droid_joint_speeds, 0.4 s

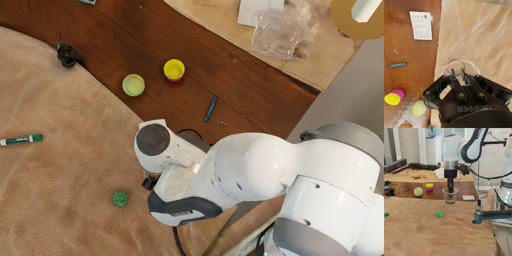R joints 4 -2 22 -159 1 157 6, 344 168 79, 0 -1 -100, -35 94 -1, 25. Camera 88 259 1393, 23 -16 -96, -59 -80 0

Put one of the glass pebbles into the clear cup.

[0.06, -0.38, -0.02, -0.05, 0.25, -0.31, -0.20, 0.72]
